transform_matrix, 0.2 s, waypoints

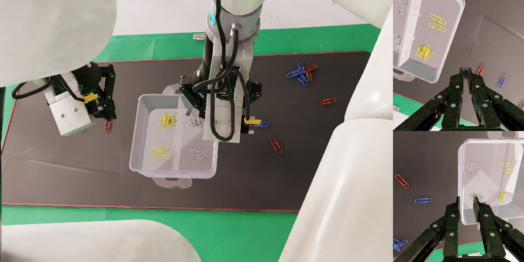R 398 -79 85, 0 23 -97, 1 97 23, 19. L 411 102 84, 0 -14 -99, -34 93 -13, 6. Camera 4 -205 865, 42 18 -89, 5 -98 -17
right matrix: -1.000 0.015 -0.005 0.398 0.013 0.974 0.225 -0.079 0.008 0.225 -0.974 0.085; gripper: 0.019
left matrix: -0.942 -0.336 -0.001 0.411 -0.333 0.933 -0.139 0.102 0.048 -0.131 -0.990 0.084; gripper: 0.006

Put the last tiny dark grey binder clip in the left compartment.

right matrix: -1.000 0.025 -0.011 0.391 0.022 0.974 0.226 -0.089 0.016 0.226 -0.974 0.086; gripper: 0.020
left matrix: -0.919 -0.393 0.000 0.419 -0.387 0.904 -0.180 0.071 0.071 -0.165 -0.984 0.087; gripper: 0.000
